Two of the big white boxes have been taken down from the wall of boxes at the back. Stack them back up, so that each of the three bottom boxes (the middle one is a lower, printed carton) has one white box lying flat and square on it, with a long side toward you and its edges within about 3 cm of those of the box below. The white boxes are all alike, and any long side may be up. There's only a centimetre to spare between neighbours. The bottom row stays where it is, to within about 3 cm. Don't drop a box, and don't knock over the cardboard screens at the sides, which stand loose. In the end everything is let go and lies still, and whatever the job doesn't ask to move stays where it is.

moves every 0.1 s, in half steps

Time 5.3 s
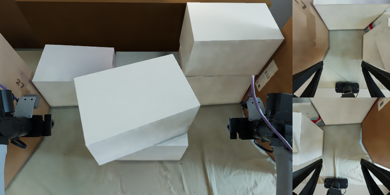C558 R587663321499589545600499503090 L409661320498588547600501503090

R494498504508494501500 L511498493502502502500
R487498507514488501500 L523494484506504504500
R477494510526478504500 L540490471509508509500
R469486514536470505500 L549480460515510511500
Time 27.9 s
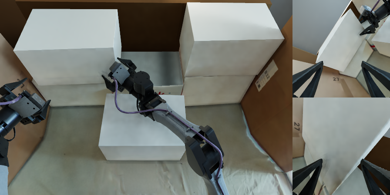C558 R464659384427498568564461567090 L415634337532523592556574462090

R436534519492494495500
R445534516493494493500
R449536514493494493500
R457536511493494493500
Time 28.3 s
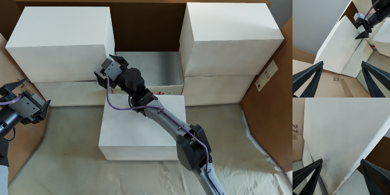C558 R456659388426496567563462567090 L415634337532523592556574462090

R463536507491494493500
R472536502491496491500
R478536498491496491500
R487538491491496491500
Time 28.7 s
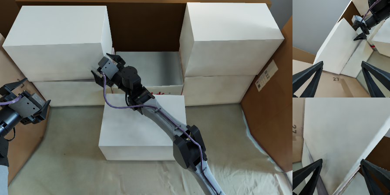C558 R453659390426496567563462568090 L415634337532523592556574462090

R491538483493496491500
R498536470493496491500
R504536456491496491500
R508522445493496491500
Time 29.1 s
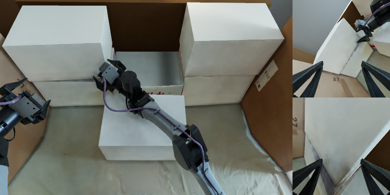C558 R453669387426503567561463570090 L415634337532523592556574462090

R513478437
R535444435506496500500 L511514493498502500500
R553438434504496496500 L519528485496504500500
R570438433504498494500 L528536478496506500500
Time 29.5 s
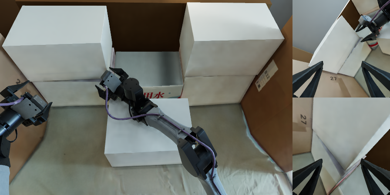C558 R457669378425508566559463572090 L415639337533525591557572460090

R578440434505498492500 L534528473500506502500
R580448432505498490500 L538522471502506504500
R558460450507496493500 L530510478504506504500
R562470453505496492500 L524512482504504504500
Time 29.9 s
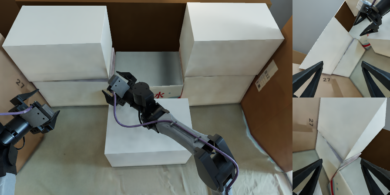C558 R466663368425510565558461572090 L421644333537527589556570456090

R566482449503496490500 L521518484504502504500
R579490436501496486500 L526526480502504504500
R562478449503496490500 L521514484504502504500
R562474447503496490500 L519510485506502506500
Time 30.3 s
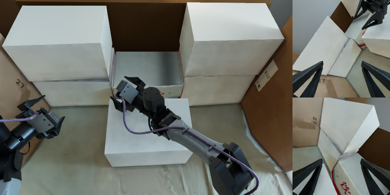C558 R475661361425513565556460572090 L424650330539529587555569453090

R567484443501496490500 L519514485506502506500
R578502434497494486500 L524524482504502506500
R562502449499496488500 L517514485
R562498449501494488500 L517514485504500504500
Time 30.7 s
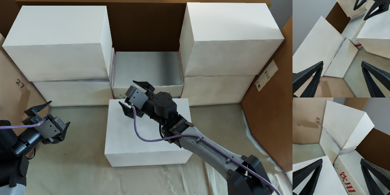C558 R484659353426515565555458572090 L427655328541530586553569451090

R565504443499494486500 L517514485504500504500
R578512432497494484500 L522524482502502504500
R563506445497496488500 L515516485
R563506445499496488500 L515514485504500504500
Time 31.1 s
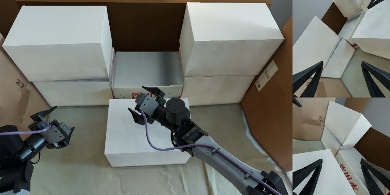C558 R493658346426518565553456573090 L431660325543531585552568448090

R565514443497494486500 L517518485504502504500
R580526434495496484500 L524524480502502502500
R562520447497496486500 L515516485
R561518445497496488500 L515516485504500502500
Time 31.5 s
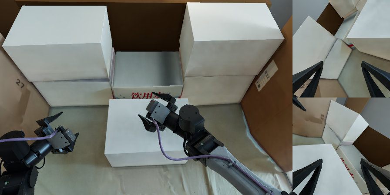C558 R503657339427520565551453572090 L434665322545533583550568446090

R563524443495494486500 L515516485504502502500
R578534434493496483500 L520526480502502502500
R563528445495496488500 L515516485
R559530443497496488500 L515516483502500502500
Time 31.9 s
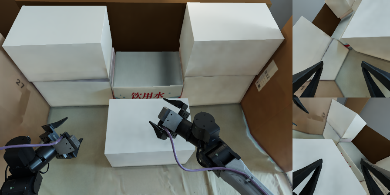C558 R513656332428522566550451571090 L437670319547534581548568444090

R561538441495496486500 L515518483502502500500
R574544434493498483500 L520528480500502500500
R557534444495496488500 L515518483
R553540442495496488500 L517518483500502500500
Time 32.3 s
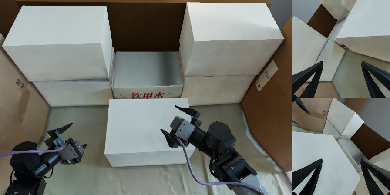C558 R523656324430523568550449570090 L441674315550535579546567442090

R555554440493496485500 L517522483500502500500
R568564433491500483500 L520534480498502500500
R551552444493498485500 L515526485
R545560443493496485500 L515524487500500500500
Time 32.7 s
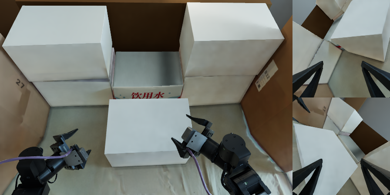C558 R531659318433525570550446568090 L444680312553536577544566439090

R545576443493496483500 L517528487500502500500
R553590438491500481500 L523538484500504502500
R538578449491498485500 L517526489
R527580460493496485500 L516524497502500500500
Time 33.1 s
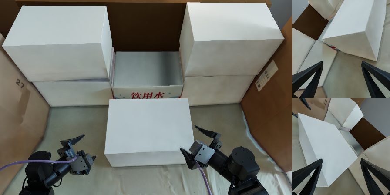C558 R539665310436527572549442565090 L448688309556539573541564435090

R524594470495496484500 L520526502504500500500
R528620472494498479500 L526536502502502500500
R520590476495496484500 L520522504
R509582485497494486500 L515512513506498498500
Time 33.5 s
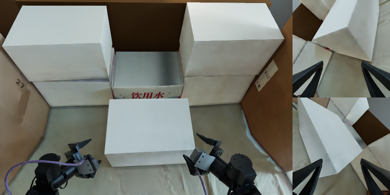C558 R544678308440533573546440565090 L453695307559541570537562431090

R500578494499492486500 L513508517506496498500
R500584496499492486500 L517512517
R500572498501492488500 L517508515504498498500
R500554502505494490500 L511500517506496498500
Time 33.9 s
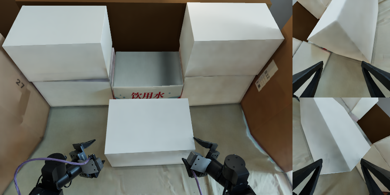C558 R544688308441537571541438567090 L456699308560542568536561430090

R500546502505494492500 L507494517508496499500
R500548498500494494500 L507492513508496499500
R500552496496496494500 L505492512508496499500
R499556492493496493500 L505494510506496498500
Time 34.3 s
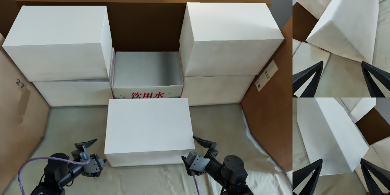C558 R544689310441534573540434563090 L457700309560542569536562431090

R499560490491494493500 L503496510504496498500
R501566490489496491500 L505496510504496498500
R501570488487496491500 L505494508504498498500
R501570484485496491500 L503492508506498498500
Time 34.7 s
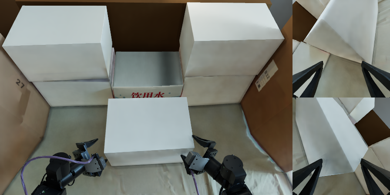C558 R543690311440531574540432561090 L458701310560542568536562430090

R503570482483498491500 L501490508506496498500
R503568482481498490500 L502490506506496498500
R504568480481498490500 L502490506
R504568480481496490500 L500492506
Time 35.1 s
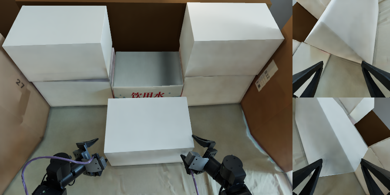C558 R543690311440531574540432561090 L458701310559541569537563431090

R504568480481496490500 L500492504
R504566480481498490500 L500494504
R505560482481498490500 L500496502
R506560480479498492500
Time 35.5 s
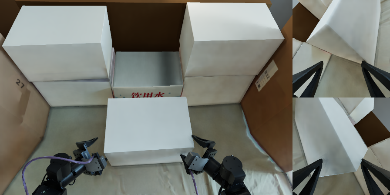C558 R543690311440529574539430560090 L458700311559540570538564433090

R504558480479498492500
R505558482479500492500
R505558482479500492500
R505558482479500492500
R506558480476500494500
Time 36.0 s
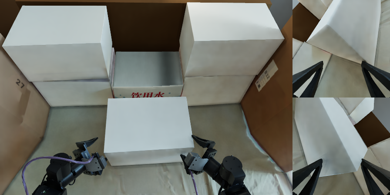C558 R543691311440529574539430559090 L458700311559540571538564433090

R506558480476500494500
R504556480476498494500
R506556480476500494500
R506558480476500494500
R505558482476500494500
R500500500500500500500
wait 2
R500506498
R517502491 L500500478
R529500484496498500500 L499500460500498500500
R528500482494496500500 L499502462
R519510483492492499500 L504512472492492503500
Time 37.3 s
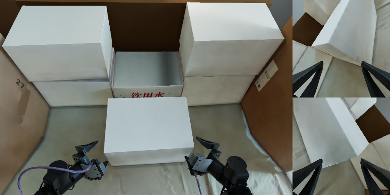C558 R548694310443535574539433562090 L459696306561534571538567436090

R505502486498486502500 L507528483485486507500
R501494490502484502500 L509526485485486507500
R498494496504486502500 L502514498492482505500
R490490497506484502500 L493508511494480504500
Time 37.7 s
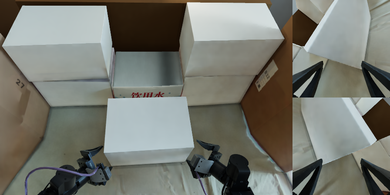C558 R549699309440540569536437568090 L463700302560540569536564432090

R488488499508486505500 L495504516496480504500
R492484501508488505500 L499498516498484504500
R494482506510490505500 L503488516500486500500
R493478507512490503500 L507480517504488498500
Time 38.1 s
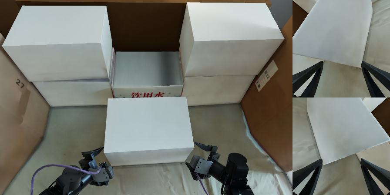C558 R549703308437544565533440573090 L464703302555545570537562431090

R493474507514492503500 L505472516506490496500
R495466510516494503500 L503470516506492494500
R495462512518496503500 L499468516506492494500
R497460512518496505500 L499468516506494494500
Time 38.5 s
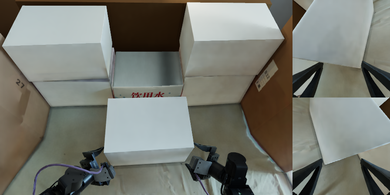C558 R549704307437545563532441574090 L464704302554545571537562431090

R497460512518496505500 L499470514506494494500
R495460512518496505500 L501470514506494496500
R495464510516496503500 L501474512506494496500
R497470508512498503500 L499484508
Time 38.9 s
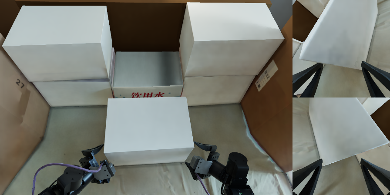C558 R548702308435541564532438572090 L464700304553542573540564434090

R500478506508498501500 L500496502
R500484506
R500488504
R500490504
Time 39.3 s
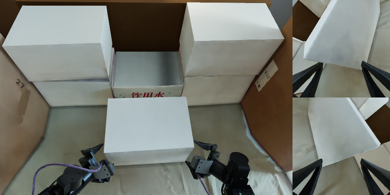C558 R548700308434539565532436570090 L464700304552542574541564435090

R500496502
hold
hold
R502504500
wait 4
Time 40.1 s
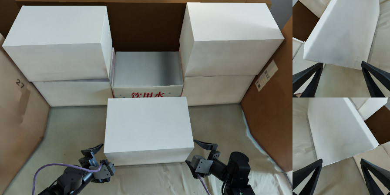C558 R548699309434538565532436570090 L464700304552542574541564435090

hold
R495502512 L501502510
R490500523 L504502522
R487498531 L510504529
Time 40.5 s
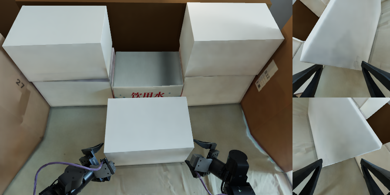C558 R547701310434541563531438572090 L464701306551543574541563435090

R485492531504504502500 L514498529500504500500
R482484523508504503500 L525484516504508496500
R483482515508502505500 L529474508506510494500
R483484507508502505500 L530476502506510494500
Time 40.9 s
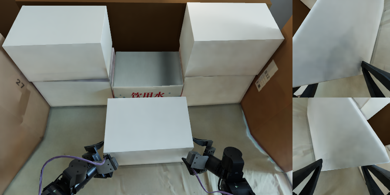C558 R544700312434540563530437572090 L466702309551545573541563433090

R484488505506500504500 L526482498504510496500
R482486501506498504500 L524480498504510494500
R480484496508492505500 L526472496507512493500
R480480494509490507500 L528468496509514491500
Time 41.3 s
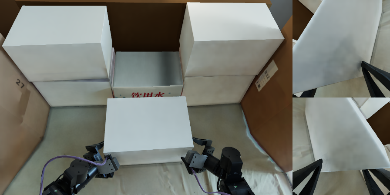C558 R544700313435541564531437572090 L467702309552544573540563433090

R480480494509490507500 L528468496509514491500
R480482494509490507500 L526470496509514493500
R480482494509490507500 L526472496507514493500
R480482494509490507500 L527474494507514493500
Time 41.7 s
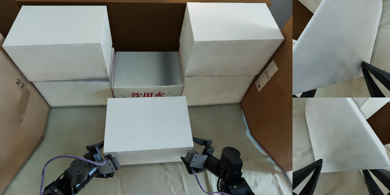C558 R544700313435540564531438572090 L467702309552544573540563433090

R480482494510490505500 L527474494507514493500
R480482494510490505500 L527474494507514493500
R483484493510490505500 L525476494506512494500
R485486493508488505500 L525476494506512494500
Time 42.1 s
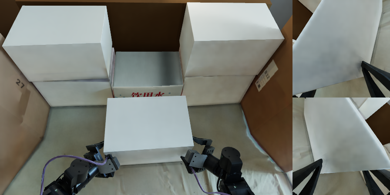C558 R544699313435539565533437571090 L467702309552544573540563434090

R485490491506488504500 L523478494506512494500
R485492491504488502500 L521478494504512494500
R485490491506488502500 L521478494504512494500
R485492489504488502500 L523478494504512494500
R485492489504488502500 L521478494504512494500
R485492489504488502500 L521480494504512494500
R485492489504488502500 L521480494504512494500
R485492489504488502500 L521480494504512494500
R485494489504488502500 L521480494504512494500
R485494489504488502500 L521480494504512494500
R485494489504488502500 L521478494504512494500
R481478492508486505500 L524462496509514491500
R476462496512482505500 L530444500513516489500
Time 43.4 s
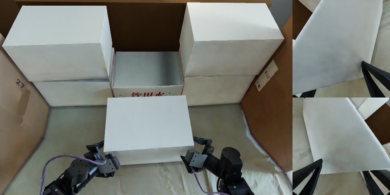C558 R544699314435539565533437570090 L468701309552544573541563434090

R474440496513476511500 L532426499515524489500
R470416494517468515500 L537412493513532489500
R470390494518464522500 L537392491515540487500
R469378491518460524500 L537386485515544487500
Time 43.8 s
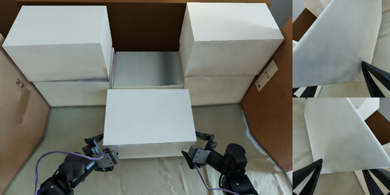C558 R544692316433533566535435568090 L468690313555537575542565436090

R467372485516458523500 L536388481513546489500
R467370481512458523500 L536394475511548489500
R468374475508458523500 L535404469505550490500
R468380471504458522500 L533416465501552492500
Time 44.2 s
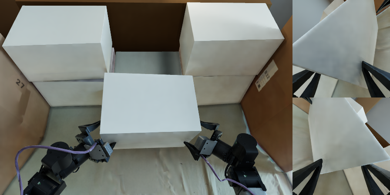C558 R543672320425521562536434566090 L469665316566522572542568440090

R469380467502460522500 L529420462497552490500
R469380465500460522500 L527426462495554490500
R471398464503464518500 L527446462495552490500
R475414466503470514500 L527464462497550490500
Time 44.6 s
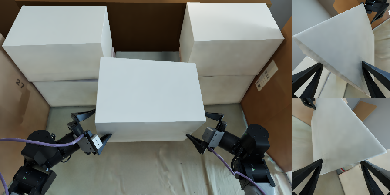C558 R542656321419513557537436567090 L468646316576512564540570440090

R477430466505474512500 L525480462497548492500
R476432470507474511500 L525480464499546490500
R475438466509486509500 L512492481503546492500
R471444464513494507500 L502504494504544494500
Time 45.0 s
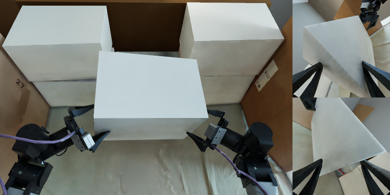C558 R542651321418510556539439569090 L468640316584504554536571439090

R471450460516500503500 L496516502502538498500
R477462464516500503500 L500526498496530500500
R482480472510498501500 L509532489490524501500
R485494481504496500500 L512530479488522503500
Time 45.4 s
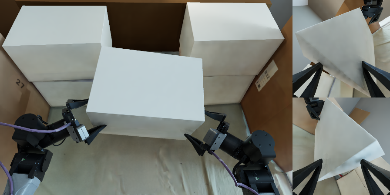C558 R539646317420506559542435564090 L465642322586503550534570437090

R485500485 L512532481488518503500
R485502483 L511534483486518503500
R485504481502496500500 L511536485484516503500
R488504479 L509536487484514503500
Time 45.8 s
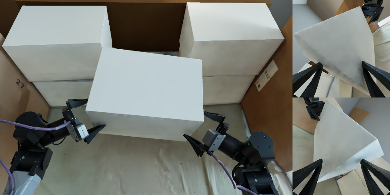C558 R539647316420505560543435563090 L464643323587505549533569435090

R487502481 L509536487484514503500
R489500485502494498500 L509530483486514503500
R491502489 L512524481488514503500
R493502491 L512520477492514501500
